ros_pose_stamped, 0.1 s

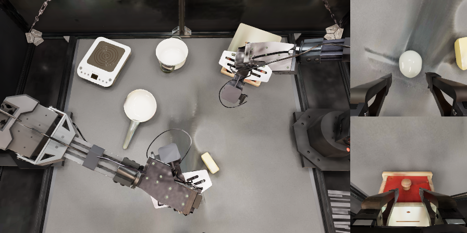R 206 -198 95, 36 -15 -92, 41 91 1, 38. L -157 9 78, 18 6 -98, 37 -93 0, 52. Camera -202 1 766, 35 3 -94, 1 -100 -3
right_pose: {position: {x: 0.2059, y: -0.1980, z: 0.0947}, orientation: {x: 0.208, y: 0.958, z: -0.038, w: 0.194}}
right_gripper: {position: 0.0382}
left_pose: {position: {x: -0.1572, y: 0.0087, z: 0.0776}, orientation: {x: -0.978, y: -0.186, z: -0.093, w: 0.015}}
left_gripper: {position: 0.0518}

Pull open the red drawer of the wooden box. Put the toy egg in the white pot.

right_gripper: {position: 0.0376}
left_pose: {position: {x: -0.1537, y: 0.0069, z: 0.0730}, orientation: {x: -0.978, y: -0.187, z: -0.094, w: 0.020}}
